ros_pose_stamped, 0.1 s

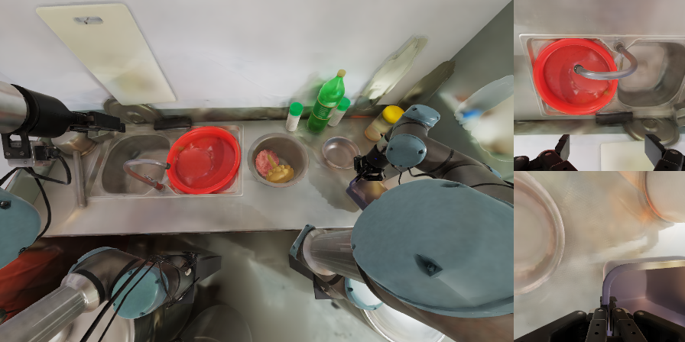R 352 -441 116, -23 10 -97, -84 -52 14, 4. L 381 360 430, 48 0 -88, 0 100 0, 87. Camera 102 -9 776, 41 -1 -91, -2 -100 0
right_pose: {position: {x: 0.3524, y: -0.4410, z: 0.1159}, orientation: {x: 0.863, y: -0.489, z: -0.126, w: 0.012}}
right_gripper: {position: 0.0044}
left_pose: {position: {x: 0.3809, y: 0.3600, z: 0.4302}, orientation: {x: -0.001, y: 0.969, z: 0.002, w: 0.246}}
left_gripper: {position: 0.0871}

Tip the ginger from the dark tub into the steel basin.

right_pose: {position: {x: 0.3524, y: -0.4400, z: 0.0930}, orientation: {x: 0.863, y: -0.490, z: -0.126, w: 0.011}}
right_gripper: {position: 0.0000}
